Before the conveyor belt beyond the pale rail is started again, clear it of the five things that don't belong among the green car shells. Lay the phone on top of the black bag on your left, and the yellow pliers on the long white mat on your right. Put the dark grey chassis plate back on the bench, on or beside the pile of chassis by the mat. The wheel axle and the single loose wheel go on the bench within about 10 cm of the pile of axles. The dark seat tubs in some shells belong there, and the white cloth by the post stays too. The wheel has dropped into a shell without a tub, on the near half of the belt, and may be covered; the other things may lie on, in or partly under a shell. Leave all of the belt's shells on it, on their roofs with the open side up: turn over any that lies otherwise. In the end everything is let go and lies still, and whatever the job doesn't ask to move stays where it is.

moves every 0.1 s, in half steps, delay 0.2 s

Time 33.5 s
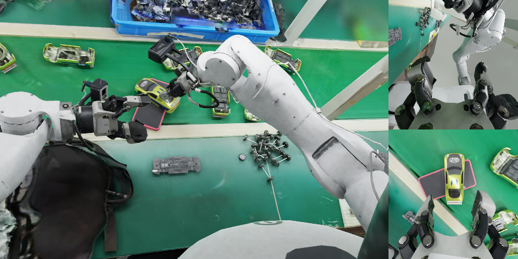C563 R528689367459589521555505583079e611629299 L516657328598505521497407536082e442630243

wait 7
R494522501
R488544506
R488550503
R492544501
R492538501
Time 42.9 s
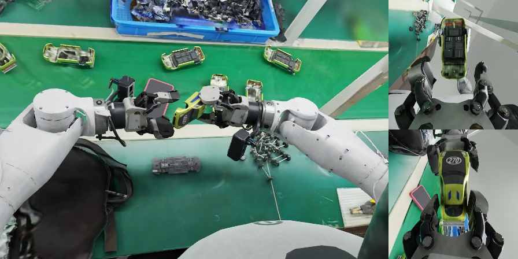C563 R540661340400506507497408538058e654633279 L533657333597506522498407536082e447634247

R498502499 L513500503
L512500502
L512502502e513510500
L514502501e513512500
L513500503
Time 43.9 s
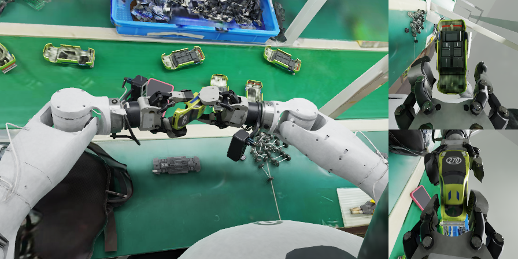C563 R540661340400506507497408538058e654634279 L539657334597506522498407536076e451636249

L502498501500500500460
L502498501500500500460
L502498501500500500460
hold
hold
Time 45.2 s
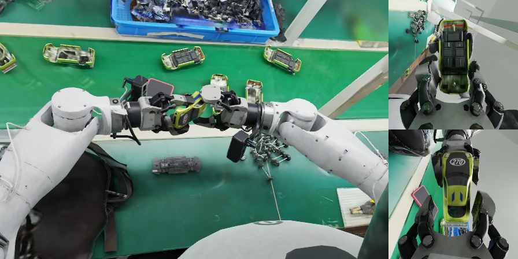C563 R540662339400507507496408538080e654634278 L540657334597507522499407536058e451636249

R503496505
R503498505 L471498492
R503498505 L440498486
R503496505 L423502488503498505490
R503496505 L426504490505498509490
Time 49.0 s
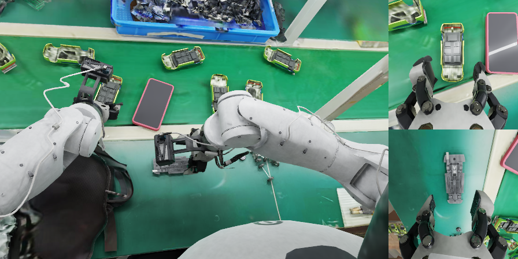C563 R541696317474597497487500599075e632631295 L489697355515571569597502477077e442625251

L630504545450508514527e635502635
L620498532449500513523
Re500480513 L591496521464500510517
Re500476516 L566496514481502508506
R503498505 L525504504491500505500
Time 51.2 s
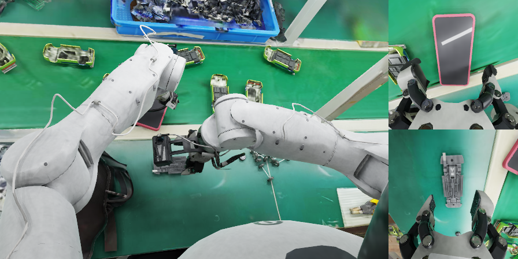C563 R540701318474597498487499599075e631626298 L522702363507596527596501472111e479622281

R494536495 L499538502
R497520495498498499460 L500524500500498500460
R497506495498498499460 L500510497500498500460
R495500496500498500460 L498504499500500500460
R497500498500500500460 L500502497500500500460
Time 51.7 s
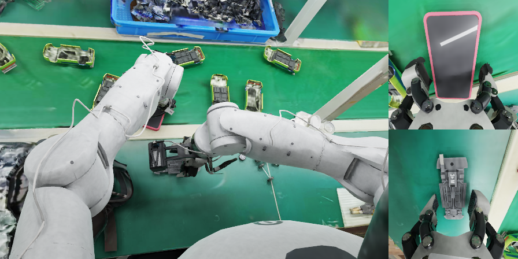C563 R539709318475597497487500599055e628629297 L522711363506596526596501473093e485624281

R497500498500500500460 L500502497500500500460
R497500498500500500460 L501502498500500500460
R501472496 L500484497
R503442492 L499466494
R501432496 L498446496
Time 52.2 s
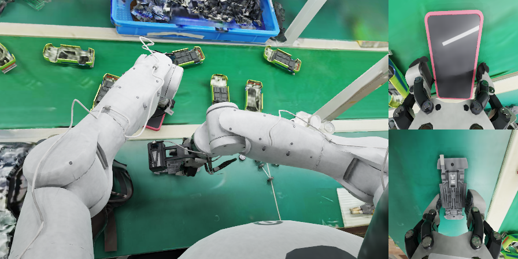C563 R539709317475597497487500599048e629629297 L522710363506596526596501473088e484624281

R502440497 L500436497
R501466498 L500452500
R499486502 L502474501
L500486500
Re501484508 L499484502
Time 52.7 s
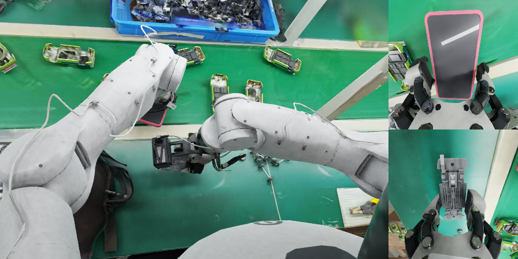C563 R540697316475597497487500599048e632625299 L522700361506596526596501473088e477622281

Re501480511 L499484502
L500488503
L500494503
L500496503
L499496502
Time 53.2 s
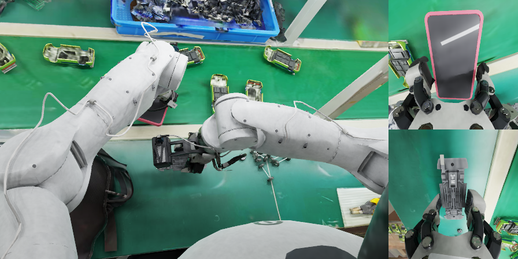C563 R540697316475597497487500599048e632623300 L522697361506596526596501473088e476621281

L499496502
hold
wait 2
R530500501500504500490 L483490479500502500490
R562500503502510501490 L468480454
R601494501500526500490 L447468422496504499490
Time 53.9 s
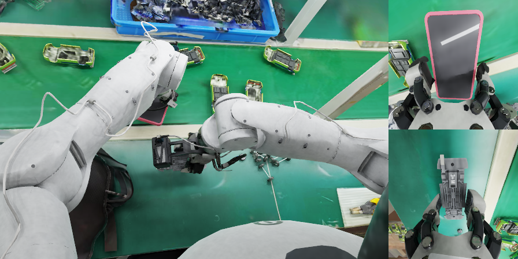C563 R541697316475597497487500599048e634622299 L521696360506596526596501473088e473621280

R623488496500536500490 L439458403495506496490
R636484490502542501490 L431462394500506497490
R635484484500544503490 L430474388498504499490
R636486483500546503490 L431488381498504499490
R637486481502550501490 L431494381
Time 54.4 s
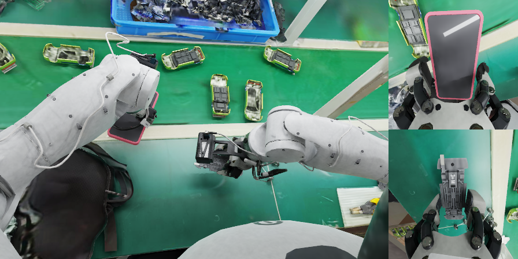C563 R569694316474596505516499599048e658617287 L506687339508597524595499470088e449619266

R639490483500550500490 L429500380503504500490
R638492484499550502490 L431500381506506499490
R641494489502550501490 L430504378507508501490
R643496491502550501490 L429508380507508501490
R643500493500550500490 L443530401504508501490
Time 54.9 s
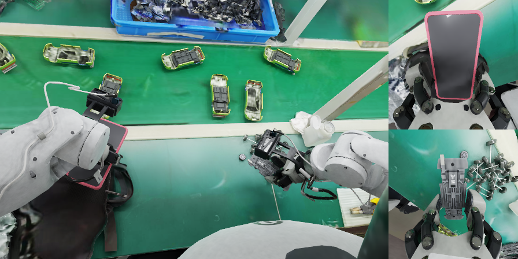C563 R603691313477596518558499582048e680602262 L488685310510595528594500466088e429611239

R645504497498550499490 L456548424503506500490
R644506505500550497490 L480550454
R647508512500550497490e499444466 L490546477
R644514517498548499490e497458485 L501526496499502502520
R646518522498546496490 L501512496499502502520
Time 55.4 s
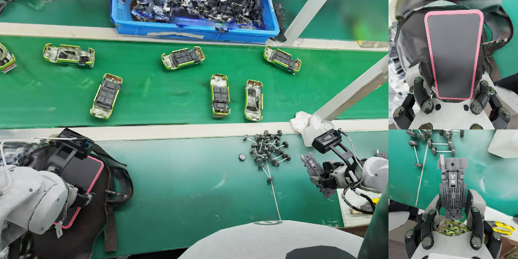C563 R639691314485595527588500548048e685587242 L477693293512594532592501462088e422597221

R639522531497544498490 L502504497498500499517
R634524540497542498490 L501504496
R624532553497538498490 L502482501
R616538559496536499490 L502458504
R591546556494528501490 L503436512
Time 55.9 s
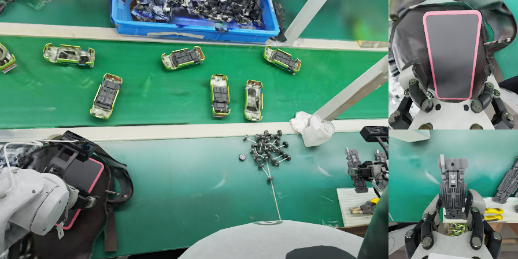C563 R674696322498596529600499509048e685585243 L477694292512594531592501462107e422598222

R569550552496522499490 L504428514
R533548529497512500490 L503438512
R510540513 L501454511
R502524501500500500516 L501478506
R500512497500500500516 L500494503
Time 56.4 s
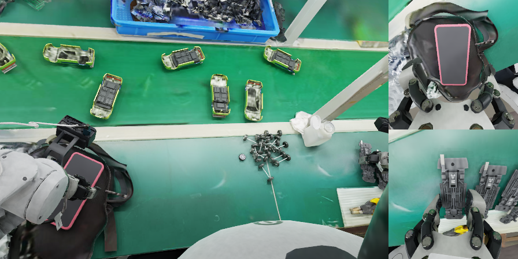C563 R692707332503597526599499490048e684596253 L478680294512594531592501461107e422593221

R500504497500500500513
R500502497
hold
hold
hold
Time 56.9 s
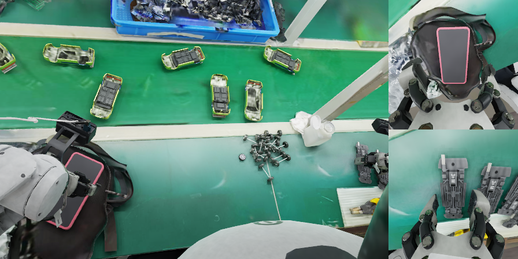C563 R692709333504597526599499489062e683597254 L478678295512594532592501461107e422592220

R499474494
R499446492
R501420496
R498408496
R500422497
R500440500
R499470502
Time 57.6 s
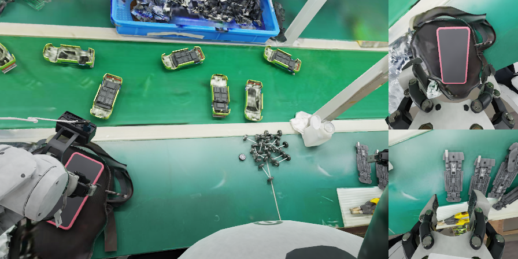C563 R692694330504597525599499489062e685590248 L478678295512594531592501461107e422592220

R499488504e499488502
Re499492504
hold
hold
hold
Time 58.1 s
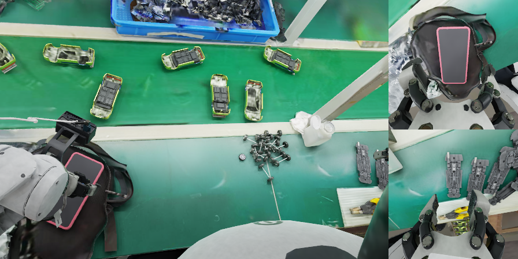C563 R692688330503597526599499489062e685586245 L478678295512594531592501461107e422592220

hold
hold
hold
hold
hold
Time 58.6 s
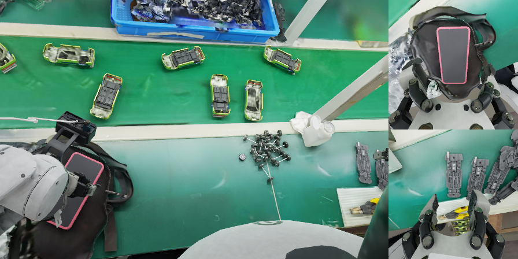C563 R692688330503597525599499489062e685586245 L478678295512594531592501461107e422592220

hold
hold
hold
hold
hold
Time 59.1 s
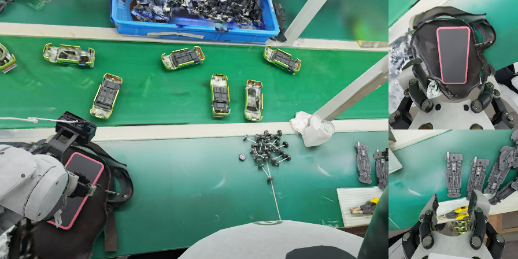C563 R692688330503597525599499489062e685586245 L478678295512594531592501461107e422592220

hold
hold
hold
hold
hold
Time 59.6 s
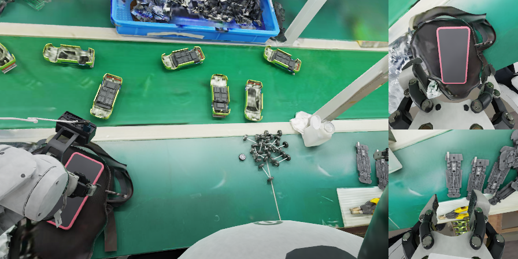C563 R692688330503597525599499489062e685586245 L478678295512594531592501461107e422592220

done
